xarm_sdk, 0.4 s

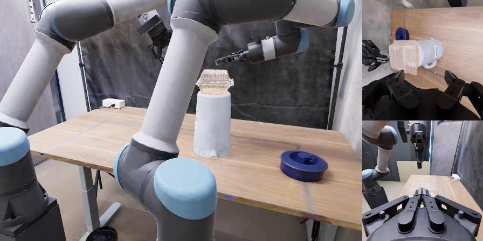R 584 -188 384, -9 96 -27, 100 9 0, 1. L 557 -6 394, 10 -55 -83, -14 82 -56, 85. Camera -367 -376 486, 88 33 -34, 35 -94 0
right.set_servo_cartesian([584.1, -187.6, 383.7, -179.6, -74.2, 95.0])
right.set_gripper_position(12)
left.set_servo_cartesian([556.9, -6.4, 393.9, -146.2, 0.2, -169.9])
left.set_gripper_position(848)

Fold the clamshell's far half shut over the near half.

right.set_servo_cartesian([583.3, -181.6, 376.1, -179.6, -74.1, 94.9])
right.set_gripper_position(1)
left.set_servo_cartesian([555.6, -2.3, 398.0, -146.2, 0.1, -170.1])
left.set_gripper_position(846)
